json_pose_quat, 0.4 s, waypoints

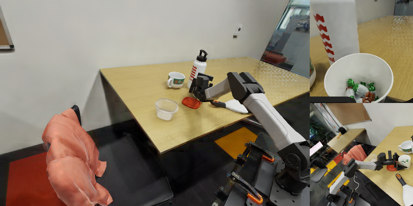R 525 -442 39, 36 -92 -18, -93 -35 -5, 74. Camera 173 519 534, 49 -68 -55, -74 -65 14
{"arm": {"position": [0.525, -0.442, 0.039], "rotation": [0.347, 0.624, -0.450, 0.536], "gripper": 0.074}}

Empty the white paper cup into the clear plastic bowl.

{"arm": {"position": [0.518, -0.436, 0.024], "rotation": [0.353, 0.641, -0.440, 0.520]}}
